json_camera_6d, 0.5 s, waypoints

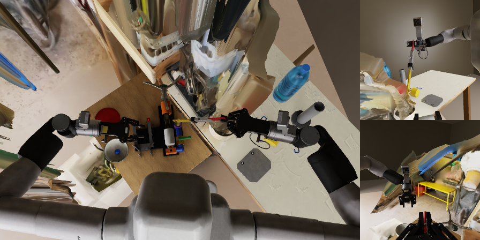R 132 -3 877, -98 -21 0, 20 -94 27, 4. L -136 39 994, 100 7 2, -7 97 -24, 29. Camera 1223, 1 -30 -95
{"right": {"position": [0.132, -0.003, 0.877], "rotation": [0.058, -0.265, -0.962, 0.204, -0.941, 0.271], "gripper": 0.004}, "left": {"position": [-0.136, 0.039, 0.994], "rotation": [0.037, -0.233, -0.972, -0.065, 0.970, -0.235], "gripper": 0.029}}

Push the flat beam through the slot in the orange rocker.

{"right": {"position": [0.061, 0.032, 0.917], "rotation": [0.270, -0.223, -0.937, 0.053, -0.968, 0.246], "gripper": 0.000}, "left": {"position": [-0.136, 0.039, 0.994], "rotation": [0.038, -0.233, -0.972, -0.066, 0.970, -0.235], "gripper": 0.030}}
